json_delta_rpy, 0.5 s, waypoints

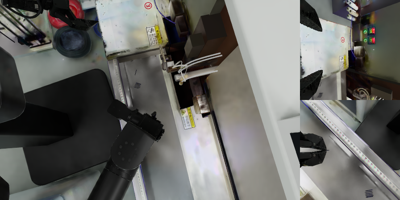R 281 -217 42, 0 -2 -100, 78 62 -1, 0. L 268 219 179, 81 -14 -57, -17 -99 1, 95. Camera 280 -243 887, 6 15 -99, 94 -34 0

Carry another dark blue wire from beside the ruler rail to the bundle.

{"right": {"position": {"x": 25.1, "y": 150.4, "z": -10.1}, "rotation": {"roll": 1.3, "pitch": -0.3, "yaw": 8.4}}}
